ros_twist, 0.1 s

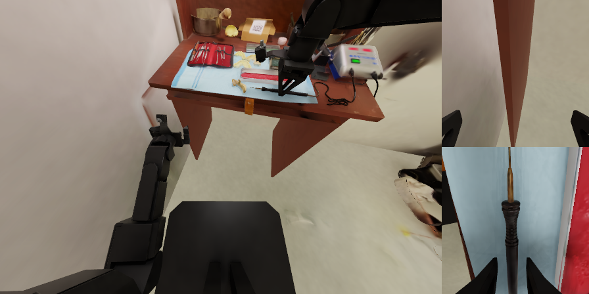R 562 -163 15, 0 0 -100, 98 -21 0, 27. L 559 222 -171, 94 -2 -34, -3 -100 -1, 99. Base. Camera 217 27 254, 50 -1 -87, 0 -100 1

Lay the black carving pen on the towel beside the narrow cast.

right_twist: {linear: {x: -0.012, y: -0.012, z: 0.007}, angular: {x: -0.06, y: 0.06, z: 0.07}}
right_gripper: {position: 0.028}
left_twist: {linear: {x: 0.000, y: 0.000, z: 0.000}, angular: {x: 0.00, y: 0.00, z: 0.00}}
left_gripper: {position: 0.099}
cmd_vel: {linear: {x: 0.000, y: 0.000}, angular: {z: 0.00}}
